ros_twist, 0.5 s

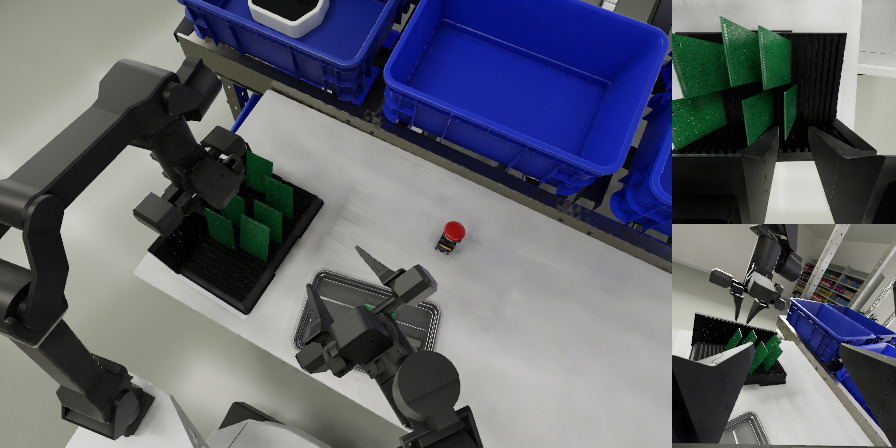R 287 57 234, 57 82 -12, 78 -48 41, 78. L 328 308 137, -9 -11 -99, -99 13 8, 27. Camera 142 -1 770, 35 15 -92, 42 -91 1

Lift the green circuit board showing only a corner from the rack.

right_twist: {linear: {x: -0.008, y: 0.010, z: 0.009}, angular: {x: 0.02, y: -0.06, z: 0.03}}
right_gripper: {position: 0.078}
left_twist: {linear: {x: 0.000, y: 0.000, z: 0.000}, angular: {x: 0.00, y: 0.00, z: 0.00}}
left_gripper: {position: 0.028}
